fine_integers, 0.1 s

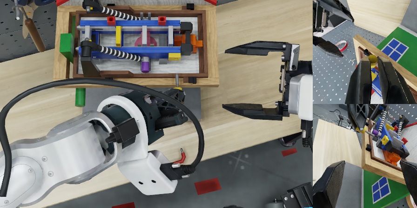R 262 -80 267, 33 93 -16, 84 -21 50, 68. L 255 0 279, 34 -70 -63, 17 70 -69, 10. Camera 116 59 791, 26 -6 -96, -24 -97 0
26186,-7974,26716,-13379,-16267,-16844,6836,25509,20,27867,353,25317,-10775,987

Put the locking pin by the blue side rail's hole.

26183,-7965,26715,-13385,-16276,-16841,6966,26453,-161,28141,201,25359,-11064,0
